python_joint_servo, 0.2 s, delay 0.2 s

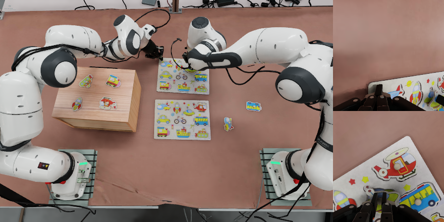R joints 32 45 8 -90 -10 134 81, 545 -89 32, 1 -1 -100, -60 -80 1, 12. L joints -11 53 -23 -90 -20 151 -6, 615 88 20, -1 -51 -86, -1 -86 51, 0. Camera -52 39 1041, 31 2 -95, 0 -100 -2
right.servo_j([0.552, 0.778, 0.142, -1.574, -0.166, 2.342, 1.408])
right.gripper.move(0.012)
left.servo_j([-0.186, 0.917, -0.397, -1.572, -0.355, 2.637, -0.110])
left.gripper.move(0.000)

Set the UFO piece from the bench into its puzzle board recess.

right.servo_j([0.550, 0.793, 0.152, -1.538, -0.149, 2.317, 1.411])
right.gripper.move(0.000)
left.servo_j([-0.197, 0.946, -0.387, -1.557, -0.347, 2.646, -0.110])
